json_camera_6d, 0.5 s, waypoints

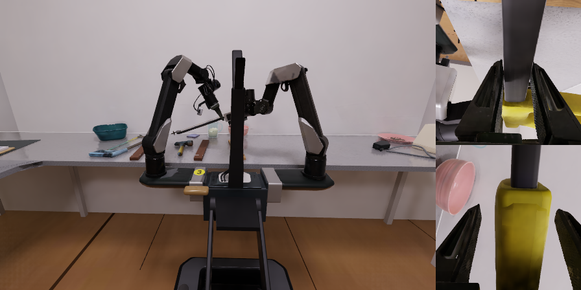R 92 -180 1117, -37 -8 92, -33 -92 -21, 61. L 21 -149 1085, 52 83 21, -5 -22 97, 22. Camera 389, 0 -95 -31
{"right": {"position": [0.092, -0.180, 1.117], "rotation": [-0.868, 0.383, -0.318, -0.327, -0.920, -0.215], "gripper": 0.061}, "left": {"position": [0.021, -0.149, 1.085], "rotation": [-0.853, 0.517, 0.076, -0.046, -0.218, 0.975], "gripper": 0.022}}

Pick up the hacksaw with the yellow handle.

{"right": {"position": [0.089, -0.179, 1.126], "rotation": [-0.867, 0.385, -0.318, -0.330, -0.920, -0.212], "gripper": 0.020}, "left": {"position": [0.021, -0.149, 1.084], "rotation": [-0.852, 0.517, 0.078, -0.043, -0.219, 0.975], "gripper": 0.000}}
